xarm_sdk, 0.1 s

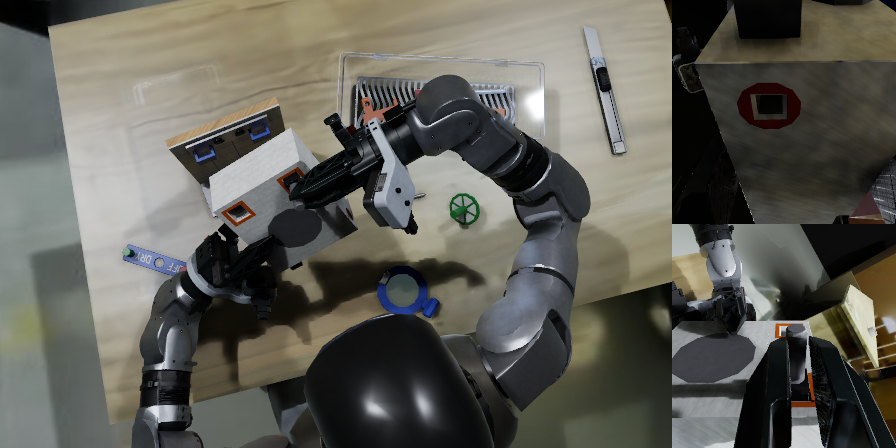R 240 -15 267, 1 96 -29, 60 23 76, 10. L 255 32 165, 16 -86 49, 80 -18 -58, 60. Camera 100 19 931, 15 -8 -99, -46 -89 0
right.set_servo_cartesian([240.3, -15.2, 267.1, 110.8, -35.1, 167.0])
right.set_gripper_position(102)
left.set_servo_cartesian([254.9, 32.0, 165.5, -49.8, 41.0, -140.2])
left.set_gripper_position(622)

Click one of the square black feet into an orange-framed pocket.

right.set_servo_cartesian([245.8, -16.6, 263.4, 110.9, -35.0, 166.9])
right.set_gripper_position(0)
left.set_servo_cartesian([254.7, 32.0, 165.6, -49.8, 41.0, -140.2])
left.set_gripper_position(194)
